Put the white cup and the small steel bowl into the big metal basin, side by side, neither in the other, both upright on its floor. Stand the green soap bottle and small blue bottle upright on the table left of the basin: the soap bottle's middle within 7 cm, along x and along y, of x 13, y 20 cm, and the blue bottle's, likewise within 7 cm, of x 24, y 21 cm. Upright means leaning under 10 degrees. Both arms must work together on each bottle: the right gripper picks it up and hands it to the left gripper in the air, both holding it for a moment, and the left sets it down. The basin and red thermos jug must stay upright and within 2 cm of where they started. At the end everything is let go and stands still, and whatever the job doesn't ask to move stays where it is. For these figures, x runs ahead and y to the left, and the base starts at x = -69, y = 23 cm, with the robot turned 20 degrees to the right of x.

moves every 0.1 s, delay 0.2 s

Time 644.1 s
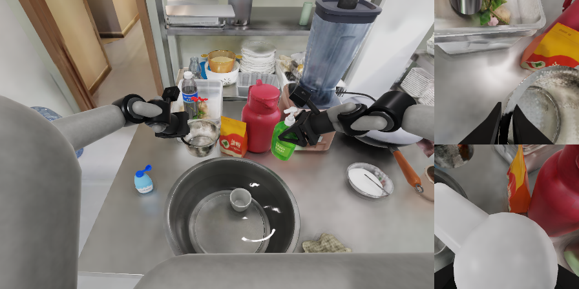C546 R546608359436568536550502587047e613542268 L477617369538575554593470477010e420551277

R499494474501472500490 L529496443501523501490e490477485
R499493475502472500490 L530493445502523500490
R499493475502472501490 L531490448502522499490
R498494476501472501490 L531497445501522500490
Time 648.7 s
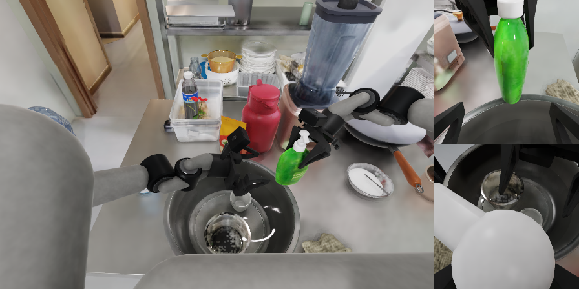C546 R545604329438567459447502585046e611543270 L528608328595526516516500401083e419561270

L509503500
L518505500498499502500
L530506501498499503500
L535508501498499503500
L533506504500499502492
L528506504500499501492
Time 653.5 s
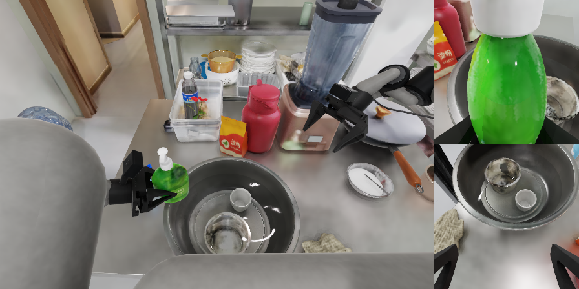C546 R562595340438567460447501585089e608539275 L470614317591530530532499405039e407536250

L438521490499495501490
Re496491504 L457538492498496501490
Re495490504 L476552493498498501490
R500498502 L494557495
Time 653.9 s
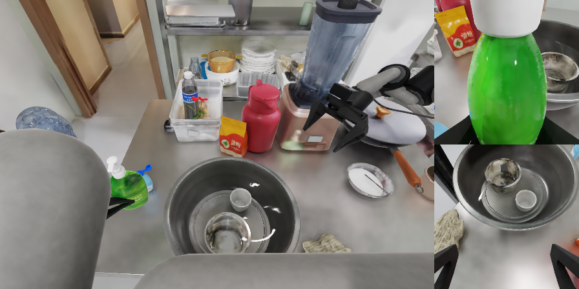C546 R561595339437567459447501585089e608538275 L445619314588531536538500407039e406537248

R500497503 L499558496
R500501500 L501549496
R500502499 L501540496
L500529496
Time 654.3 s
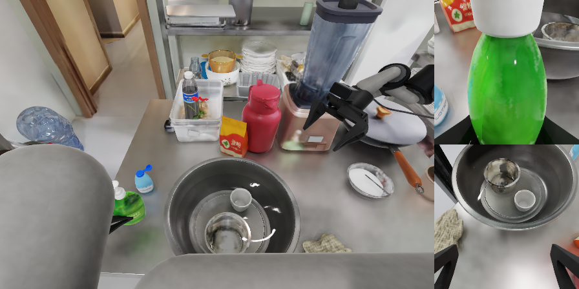C546 R561595340437567460447501585089e607536276 L441640314588531537539500408039e408556251

Re496492503 L498521498
Re496493503 L498511498
R500498501 L497505498
R500498501 L497502497499500500531
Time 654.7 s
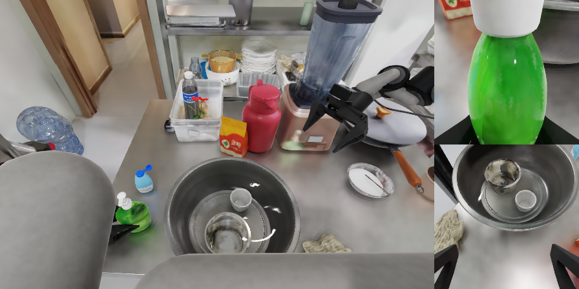C546 R562596339437567459447502585089e606535276 L442650314588530536538499408039e412567251

R500502498 L496502497499500501531
R501502498 L495503498499499501527
L497504497498499501508
L497503497
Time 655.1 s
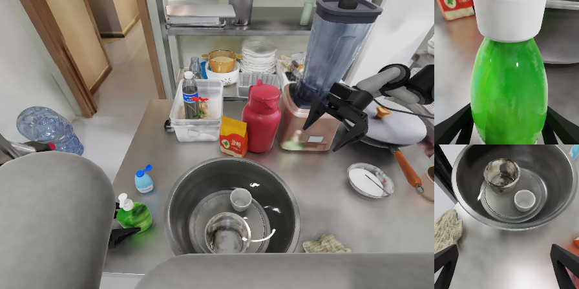C546 R561595340437567460447501585089e606534277 L442650314588530536538500407065e412568252

L498502499
L499502499
hold
hold
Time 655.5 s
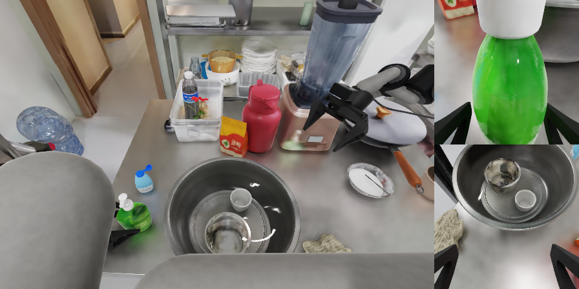C546 R562595340438567460447501585089e606534277 L441650313588531536538499407069e412567251

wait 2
L493495496
L487490494
L477480491
L474474488
L476467488501501500514
L481462489500501500514
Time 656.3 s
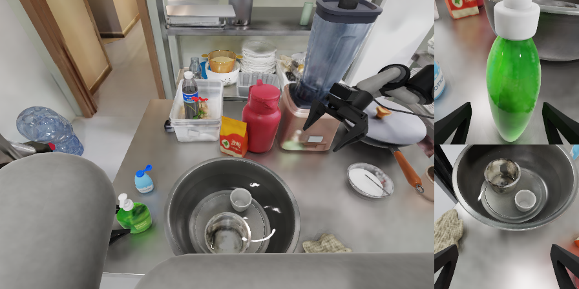C546 R561595340437567460447501585089e606534277 L434646311587531537540499408069e410563250

L489467492500502500514
L491474498501501501508
L497485500
L501494499
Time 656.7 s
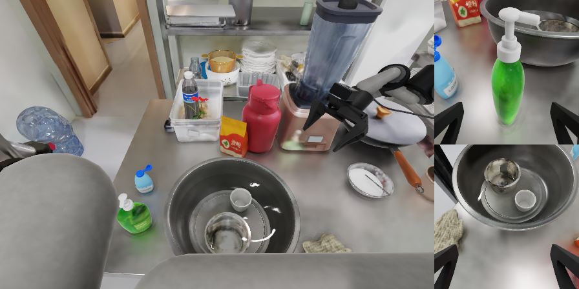C546 R561595340437567460447501585089e606534277 L427634308587532537540498408087e406552248

L502498500
L503498500
L503498500
L502498500
hold
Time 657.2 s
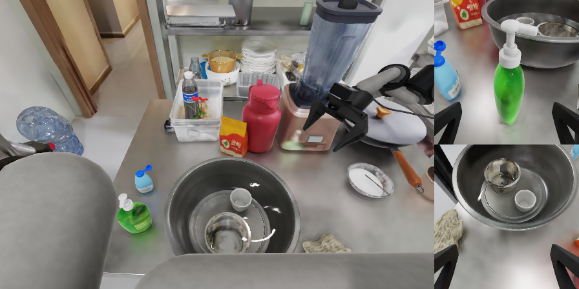C546 R561595340437567460447501585089e606534277 L427631307587532537540499408089e406549248

hold
hold
hold
hold
